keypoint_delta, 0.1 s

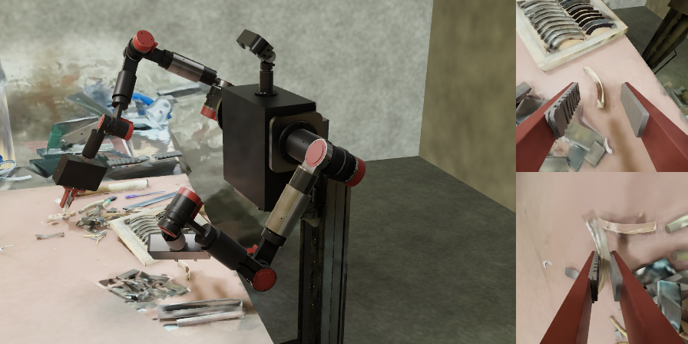R -605 747 1755, -47 88 -8, 67 41 62, 10. L -186 743 1394, 1 65 76, 100 -1 0, 43. Base. Head -9 49. Camera 814, 0 34 94, 100 0 0

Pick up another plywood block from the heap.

R500496500507505506493496493 L500495499495500500504500500 B500500500 E500499
